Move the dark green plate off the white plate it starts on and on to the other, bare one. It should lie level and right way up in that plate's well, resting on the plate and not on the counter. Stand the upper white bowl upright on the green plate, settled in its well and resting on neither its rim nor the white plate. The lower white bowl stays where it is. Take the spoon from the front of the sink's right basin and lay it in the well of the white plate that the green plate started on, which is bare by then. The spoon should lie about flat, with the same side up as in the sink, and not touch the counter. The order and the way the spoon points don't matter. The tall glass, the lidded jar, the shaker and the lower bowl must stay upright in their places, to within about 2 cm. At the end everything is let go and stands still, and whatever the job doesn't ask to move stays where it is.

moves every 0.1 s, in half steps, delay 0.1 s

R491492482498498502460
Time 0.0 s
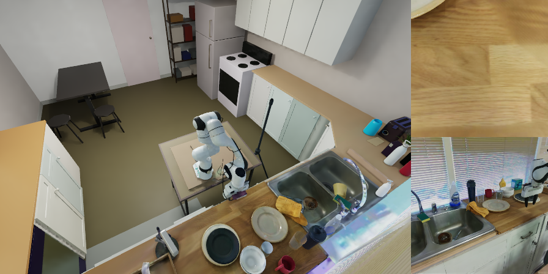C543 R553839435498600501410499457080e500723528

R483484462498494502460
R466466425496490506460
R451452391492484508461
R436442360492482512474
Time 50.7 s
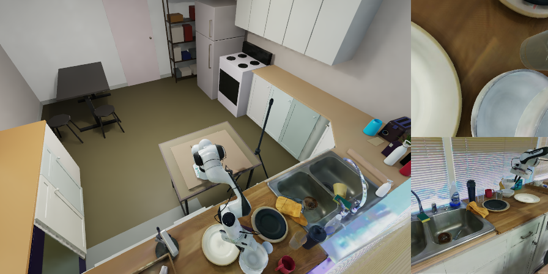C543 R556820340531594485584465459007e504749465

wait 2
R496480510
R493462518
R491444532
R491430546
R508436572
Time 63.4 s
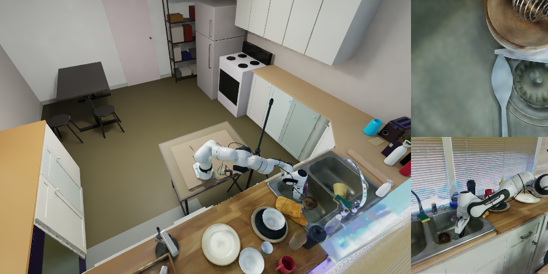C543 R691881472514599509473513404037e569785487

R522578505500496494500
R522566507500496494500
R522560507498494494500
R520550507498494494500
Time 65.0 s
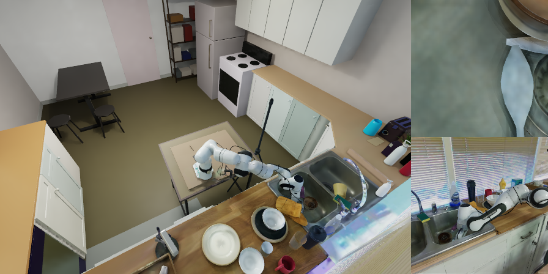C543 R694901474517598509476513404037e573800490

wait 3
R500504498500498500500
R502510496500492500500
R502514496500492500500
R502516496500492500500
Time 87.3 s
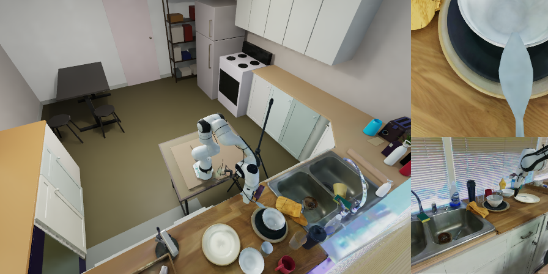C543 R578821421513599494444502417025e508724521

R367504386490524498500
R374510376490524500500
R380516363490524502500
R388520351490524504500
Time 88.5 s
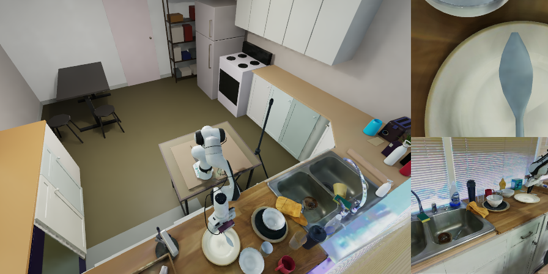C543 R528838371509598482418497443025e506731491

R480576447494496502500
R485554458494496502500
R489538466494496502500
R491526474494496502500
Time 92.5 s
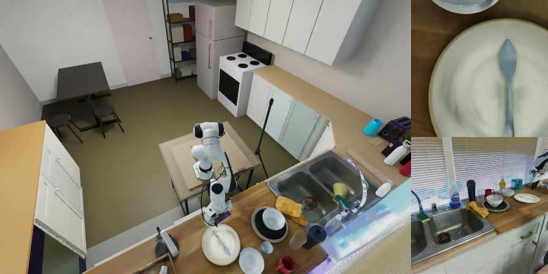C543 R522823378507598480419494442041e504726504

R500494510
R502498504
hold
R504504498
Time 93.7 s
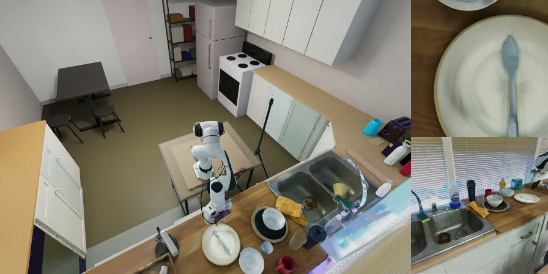C543 R522822381508598480418495443041e503725506

R500502494
R500502494
R500502494
R500502494
R500500494
R500498494
R502498494
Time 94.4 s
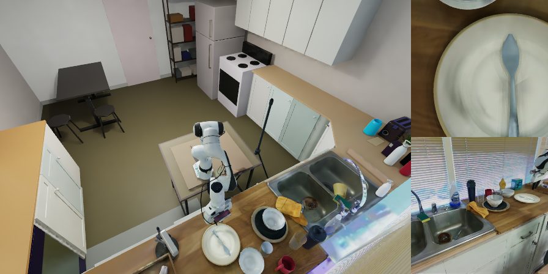C543 R522823381508598481418495443041e503725506

R502498494
R500498496
hold
hold
hold
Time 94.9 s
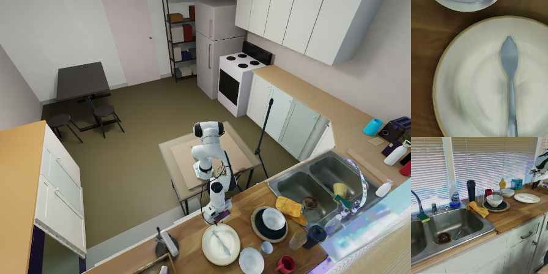C543 R522822380508598480418495443041e503725506

hold
hold
hold
hold
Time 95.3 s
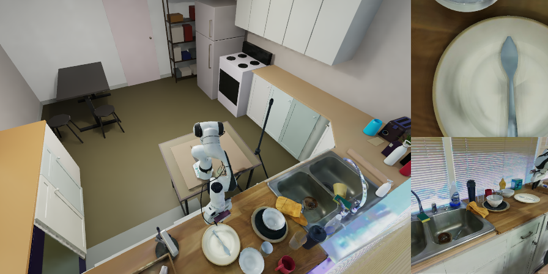C543 R522822380508598480418495443041e503725506

hold
hold
hold
hold
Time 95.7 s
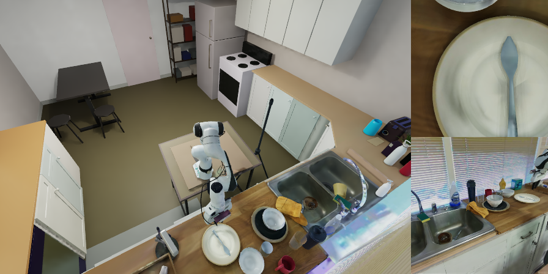C543 R522822380508598480418495443041e503725506

hold
hold
hold
hold
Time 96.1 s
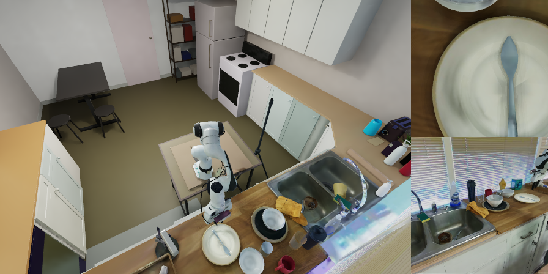C543 R522822380508598480418495443041e503725506

done
